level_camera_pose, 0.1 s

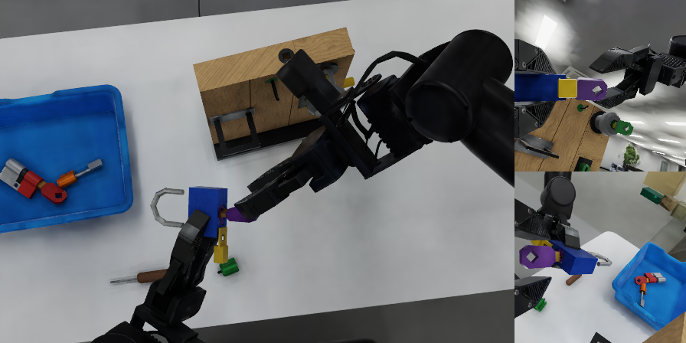R -9 891 158, -68 66 -30, 38 68 63, 44. L -76 938 136, 36 -41 84, 45 86 23, 28. Camera 1178, 0 98 22, 100 0 0
R498723289432566470538568563044 L481735284536459584545586523028

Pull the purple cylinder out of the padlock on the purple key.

R495726287432566469538568563044 L481735284536459584545586523000
